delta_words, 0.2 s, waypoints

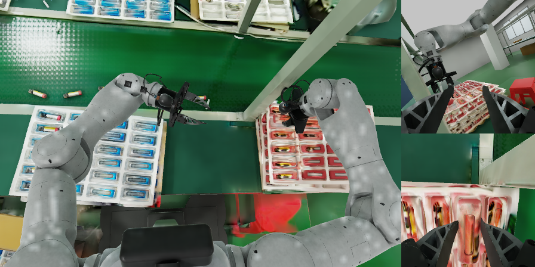R 414 800 294, -4 100 7, -1 -7 100, 32. L 121 718 262, 91 -12 -38, -30 42 -86, 46. Camera 971, 13 95 27, 99 -14 0

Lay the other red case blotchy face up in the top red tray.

R right 2 up 1 away 1 tipaway 0 close 11 L right 0 tipaway 0 open 1
